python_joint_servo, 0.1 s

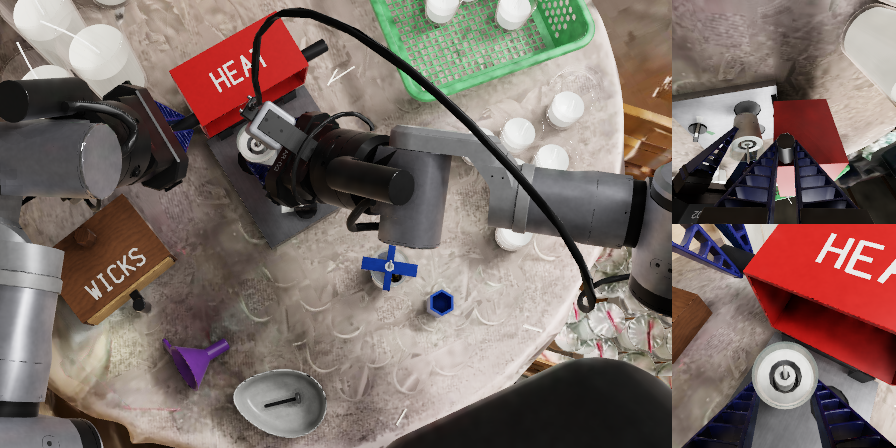R joints -45 -31 57 -82 -24 34 -60, 495 -3 70, 60 47 -64, 62 -79 -1, 47. L joints -60 32 -36 -61 66 66 -31, 537 76 137, 26 -36 -90, 96 13 23, 17. Camera 184 30 1044, 18 -8 -98, -41 -91 0
right.servo_j([-0.785, -0.540, 0.995, -1.436, -0.427, 0.590, -1.051])
right.gripper.move(0.047)
left.servo_j([-1.045, 0.552, -0.625, -1.060, 1.144, 1.154, -0.543])
left.gripper.move(0.017)

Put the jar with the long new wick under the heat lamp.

right.servo_j([-0.802, -0.514, 0.999, -1.402, -0.423, 0.589, -1.054])
right.gripper.move(0.001)
left.gripper.move(0.000)
